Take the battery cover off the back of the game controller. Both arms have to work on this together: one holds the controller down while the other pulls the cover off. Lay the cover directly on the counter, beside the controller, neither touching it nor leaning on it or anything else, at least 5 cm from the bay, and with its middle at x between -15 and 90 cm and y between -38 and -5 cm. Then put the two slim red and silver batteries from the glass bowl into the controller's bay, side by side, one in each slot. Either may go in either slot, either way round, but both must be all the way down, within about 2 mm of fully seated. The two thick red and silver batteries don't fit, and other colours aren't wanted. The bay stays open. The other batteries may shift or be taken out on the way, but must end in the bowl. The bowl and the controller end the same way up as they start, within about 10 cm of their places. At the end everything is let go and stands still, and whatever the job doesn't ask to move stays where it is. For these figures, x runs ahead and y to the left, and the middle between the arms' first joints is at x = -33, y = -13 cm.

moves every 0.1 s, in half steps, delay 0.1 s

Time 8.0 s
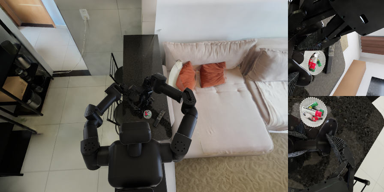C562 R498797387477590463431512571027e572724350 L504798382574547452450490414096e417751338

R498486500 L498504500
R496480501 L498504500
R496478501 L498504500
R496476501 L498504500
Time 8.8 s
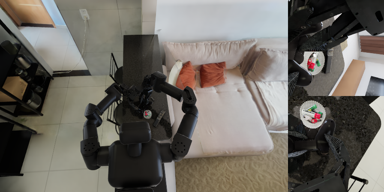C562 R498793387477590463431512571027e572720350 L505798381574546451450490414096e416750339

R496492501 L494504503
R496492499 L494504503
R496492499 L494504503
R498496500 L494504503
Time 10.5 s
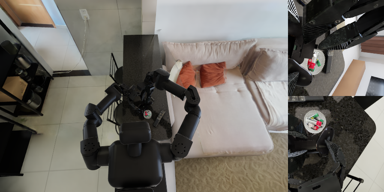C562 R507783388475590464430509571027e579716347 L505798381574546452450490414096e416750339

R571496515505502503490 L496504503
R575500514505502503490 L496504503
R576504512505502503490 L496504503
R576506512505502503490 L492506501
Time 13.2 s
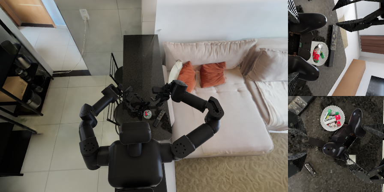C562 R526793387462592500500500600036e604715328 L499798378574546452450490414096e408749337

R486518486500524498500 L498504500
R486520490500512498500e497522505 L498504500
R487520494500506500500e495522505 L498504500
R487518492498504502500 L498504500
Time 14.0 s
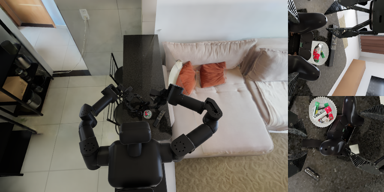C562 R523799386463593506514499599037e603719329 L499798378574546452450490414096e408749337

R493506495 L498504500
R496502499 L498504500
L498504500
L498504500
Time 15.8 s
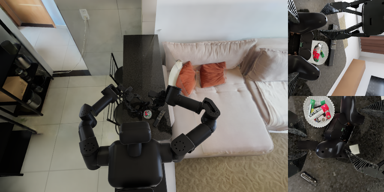C562 R520804385463593506516500599037e601722330 L499798377574546452450489414096e407749337

R494514499 L500482502
R496510499 L501478504
R498506500 L503472506
R498506500 L503470508
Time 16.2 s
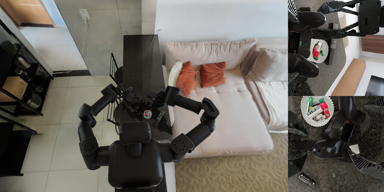C562 R519806385463593505515501599037e601723331 L498797377574547451451488414095e406748337

R498506500 L505470509
R498504500 L505472509
L503476508
L503482508
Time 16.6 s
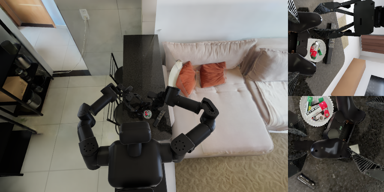C562 R519806385463593505515501599037e601723331 L498795377573547451450488414095e406747337

L505484509
L505484509
L505484509
L503484508
L503488506
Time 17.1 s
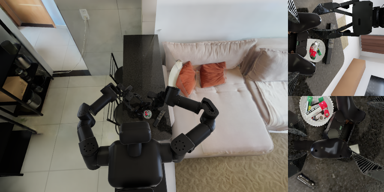C562 R519806385463593505515500599037e600723331 L498794377574547452451489414095e406747337

L503492504
L502496502
hold
hold
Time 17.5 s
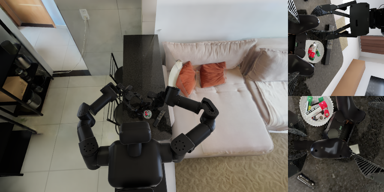C562 R519806385463593505515500599037e600723331 L498793378574547452451489414095e405747337

hold
R500502500500500498463 L476494515
R500502500500500498463 L450488531
R499504496500500500472 L454490530
R501500496500500500474 L454490530
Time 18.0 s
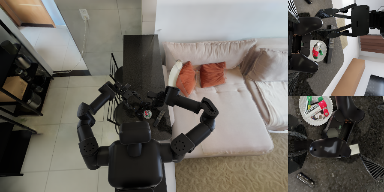C562 R519806386463593506515499599027e600723331 L491791382574546451450489414095e406745338

R501500496500500500474 L446488534
R503500495498500500474 L456490532
R504500497 L461490527
L461490523
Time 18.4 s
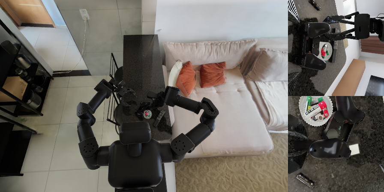C562 R519806385463593505515500599027e600723331 L483789387574546451450489414095e407744339

L459492528
L472494520
R504496499 L489498510e503484508
R504492499 Le499484506
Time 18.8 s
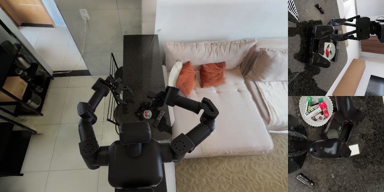C562 R519806385463593505515500599027e601722331 L478787391575545452451490414095e409742340

R510486499 L494506499501502506500
R512484496 L494504501
R514486500 L496502501
R512488500 L498504498
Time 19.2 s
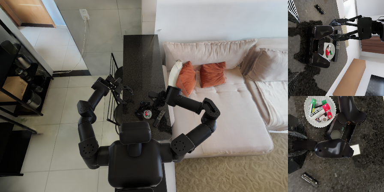C562 R522804385463593505515501599027e602721329 L477788391574547452450490414095e409740341

R510488501
R510488499
R510490499
R506492501
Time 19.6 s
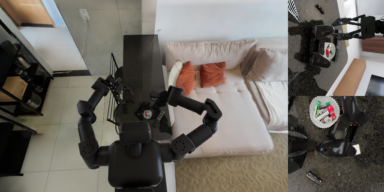C562 R525802384463593505515501599027e604720328 L477788390574547452450489414095e409740341

R502494502
R498496500 Le496490503
R498496500 Le496490503
R496496501 L496502503
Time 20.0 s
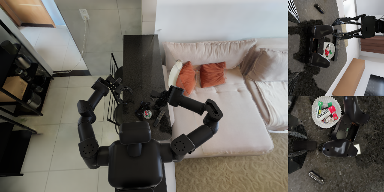C562 R525802384463593505515501599027e604720327 L477788390573547451450489414095e409740341

R498496500 L499498504
hold
hold
hold
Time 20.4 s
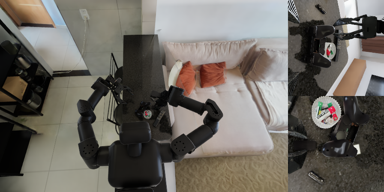C562 R525802384463593505515500599027e604720327 L477788390574547451450489414095e409739341

hold
hold
hold
R514500514
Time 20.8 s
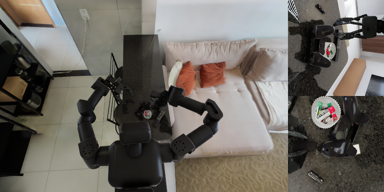C562 R525802384463593505515500599027e604720327 L477788390574547451450489414095e409739341

R528502525
R536504527
R522504515
R518506512
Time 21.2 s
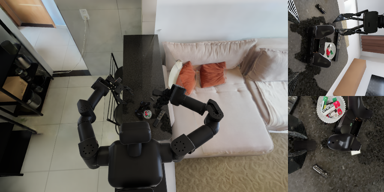C562 R529802388462593505515500599027e605720326 L477788391574547451450489414095e409739341

R516510512
R518510514
R515510510
R513510504
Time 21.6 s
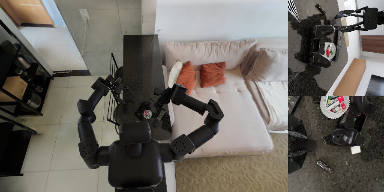C562 R531803391462592506515500599027e605720326 L477788391574547451450489414095e409739341

R508514501
R504518499
R502520498
R502514498
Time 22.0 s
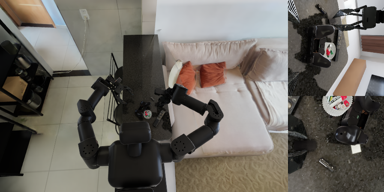C562 R532805391462593506515500599027e605720326 L477788391574547452450489414095e409739341

R500508498
R500506498
R500506498
R500504498
R500504498
R500504498
hold
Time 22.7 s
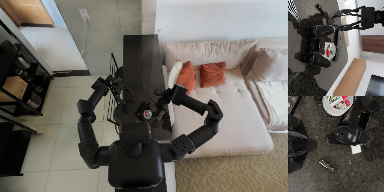C562 R532805391463593505515500599027e605721326 L477788391574547452450489414095e409739341

hold
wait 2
R506486499500500500514
R512472498500500500510
R513438494505494495507
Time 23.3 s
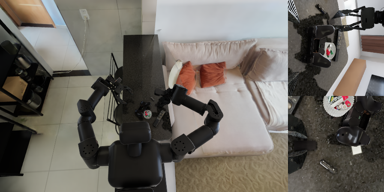C562 R534803390464593504514501599034e606719326 L477788391574547452450489414095e409739341

R511414490509486489500
R490422485512476486500
R474444483514470482500
R464460475511468480500
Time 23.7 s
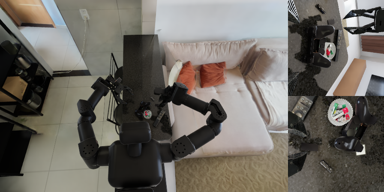C562 R533791387472596506501494600035e605714326 L477788391574547452450489414095e409739341

R459462477511468480500
R461468477511468480500
R458472475512466482500
R460478475511466480500
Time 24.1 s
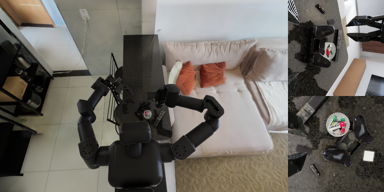C562 R525785381486599509474488596035e600708332 L477788391574547452450489414095e409739341

R463480477511468480500
R460484475511468480500e462480531
R462488475511468480500e460480532
R460498471509468481500
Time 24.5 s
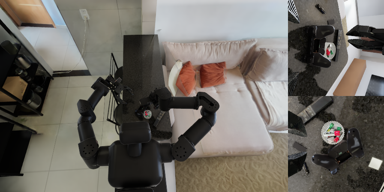C562 R519783377496599514455486588035e593704338 L477788391574547452450489414095e409739341

R462498475511468480500
R464500475511468480500
R468502476509470481500
R478502485506480487500
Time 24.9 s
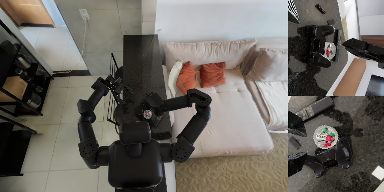C562 R512783373506598521436488576035e584699343 L477788391574547452450489414095e409739341

R487510494505488493500
R494516499503492495500
R495516497501492494500
R494514497501492496500
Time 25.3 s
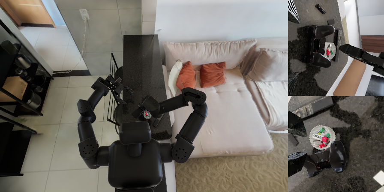C562 R510786372509597524430489570035e579698346 L477788391574547452450489414095e409739341

R494514499501494496500
R496514499501494496500
R494514499502494498500
R496510501
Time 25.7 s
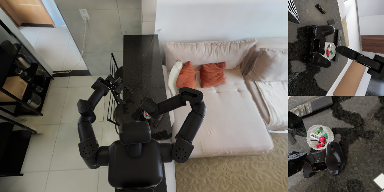C562 R509789372510596525427489568035e577698347 L477788391574547452450489414095e409739341

R500504498
hold
hold
hold
R498510502502498498480
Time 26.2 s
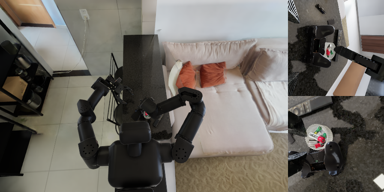C562 R509789372510596526427489567033e576699347 L477788391574547452450489414095e409739341

R499520506502496498480
R499522504500496500484
R500512502500500500493
R503510504
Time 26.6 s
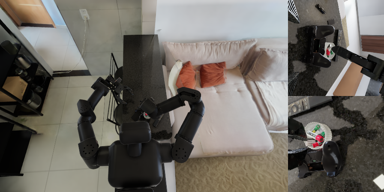C562 R509792373510596526425489566016e575699348 L477788391574547452450489414095e409739341

R501512504
R501514504
R500514502
R503514504
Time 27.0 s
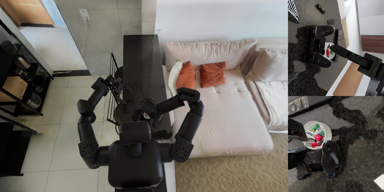C562 R509795374510596527426489566015e575701348 L477788391574547452450489414095e409739341

R500510502
R500504500
hold
hold
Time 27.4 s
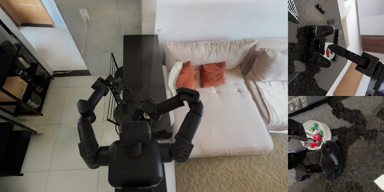C562 R509796374510596526426489566015e575701348 L477788391574547452450489414095e409739341

hold
R500500500500498500485
R500500500500498500485
R502500500500500500490
R502500500500500500491
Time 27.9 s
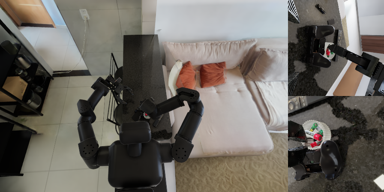C562 R509796374509596527425489566009e575701348 L477788391574547452450489414095e409739341

R502500500500500500491
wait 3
R500492502
R500484502
R501478506
R499476506
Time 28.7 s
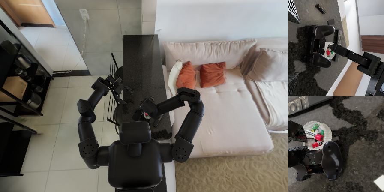C562 R510793374510596526425490566009e576700348 L477788391574547452450489414095e409739341

R499474506
R497474506
R497474506
R499476506
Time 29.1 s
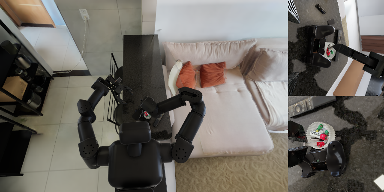C562 R510789375510596526425490566009e577697346 L477788391574547452450489414095e409739341

R499466506
R499458504
R495470505
R497486505
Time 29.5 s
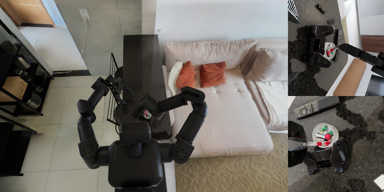C562 R510784375510596527425489566009e578695345 L477788391574547452450489414095e409739341

R498496502
R498496502
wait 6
R491500507487498506491
R482502513473496510491
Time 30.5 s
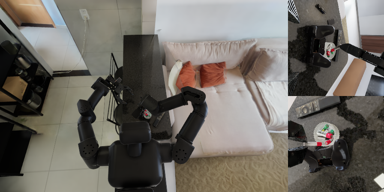C562 R508784375508597523424491564009e579696345 L477788391574547452450489414095e409739341

R481500525470500514491
R481502523468498514491
R481502523468498514491
R481504523469498512491
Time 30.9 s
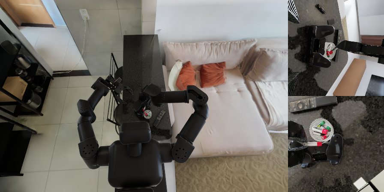C562 R504783379498600500422499563009e581700345 L477788391574547452450489414095e409739341

R479506521469498512491
R476506517467498512491
R476506519467498512491
R474506520467496512491
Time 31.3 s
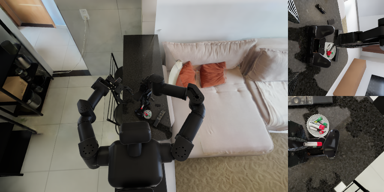C562 R500783383489596474420507560009e575707349 L477788391574547452450489414095e409739341

R474510518467496512491
R474514518468496514491
R481522511479498509491
R488528504488500504491
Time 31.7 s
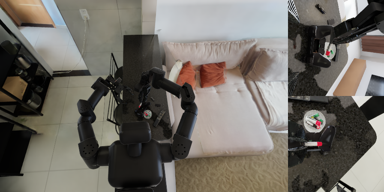C562 R497784386483589458418511557009e568714352 L477788391574547452450489414095e409739341

R494524497492500503491
R496522499492500503491
R496520501494500503491e480504505
R494518499494498503491e478500505
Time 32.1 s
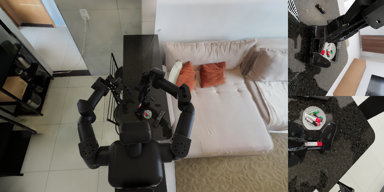C562 R495788386480586453418511555009e564717353 L477788391574547452450489414095e409739341

R500516502496498499491
R498512502
R498510498
R497506496
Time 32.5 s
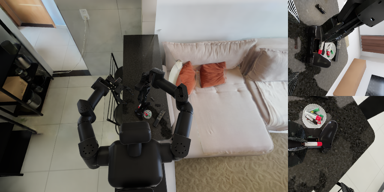C562 R495790386481586452417512555009e562718354 L477788391574547452450489414095e409739341

R497504496
R497504496
R500504498
hold
hold
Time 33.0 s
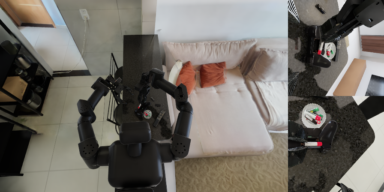C562 R495790386481586452417513555009e561718354 L477788391574547452450489414095e409739341

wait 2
R504510501
R506516503504502499491
R508520503
R510514501504500497491
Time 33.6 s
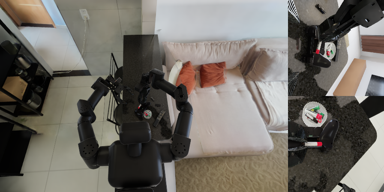C562 R496793387481587454418512556009e562719353 L477788391574547452450489414095e409739341

R508512501
R506512499
R504510499e500490500
R502510498e500488500
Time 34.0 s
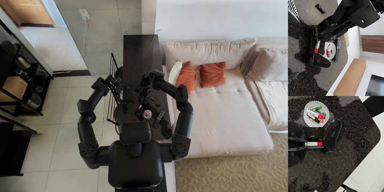C562 R497796386482587454418512556009e562719353 L477788391574547452450489414095e409739341

R502506500
hold
hold
hold
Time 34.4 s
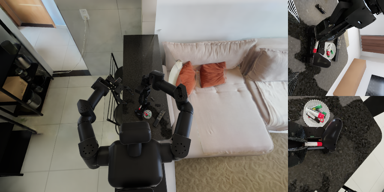C562 R497796386482587454418512556009e562717353 L477788391574547452450489414095e409739341

hold
R498482502502500500514
R499466504502500500507
R500450500509492505505
R504442497515482508500
R509456493522474511500
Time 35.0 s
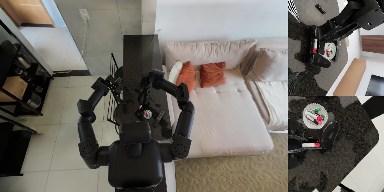C562 R497789385483589458414507551016e566713353 L477788391574547452450489414095e409739341

R511476490524472513500
R516490486524472511500
R516492486524474511500
R514492484522472511500
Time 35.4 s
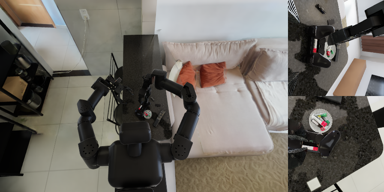C562 R499786383482594470406492532016e574709350 L477788391574547452450489414095e409739341

R514494486522472511500
R514496486524472513500
R516496484522472513500
R516496484522472511500
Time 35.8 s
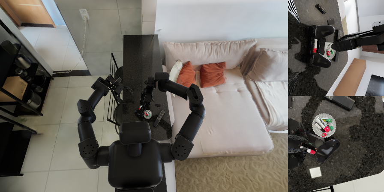C562 R502786379479596483402479506016e582708345 L477788391574547452450489414095e409739341

R514496486524474511500
R512496484524472513500
R514496484522472513500
R514496484522474511500
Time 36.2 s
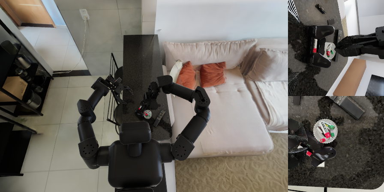C562 R504785376472596495406472482016e590708341 L477788391574547452450489414095e409739341

R516498484522472511500
R514498482522472513500
R514500484522474513500
R514500482522474511500
